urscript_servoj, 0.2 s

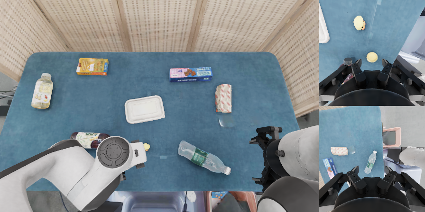R joints 1 -40 0 -153 -1 113 45, 335 -249 310, 0 -2 -100, -100 -2 0, 85. L joints 6 -6 -27 -168 12 156 -9, 288 156 60, -6 17 -98, -93 -37 -1, 68. Camera 287 1 760, 35 3 -94, 12 -99 1
servoj([0.0099, -0.7058, 0.0073, -2.6724, -0.0182, 1.9746, 0.7866]) # right
rq_move(0) # right
servoj([0.0977, -0.1026, -0.4783, -2.9323, 0.2092, 2.7151, -0.1633]) # left
rq_move(52) # left

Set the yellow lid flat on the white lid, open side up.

servoj([0.1584, -0.0056, -0.4773, -2.9248, 0.3839, 2.7851, -0.2798]) # left
rq_move(51) # left
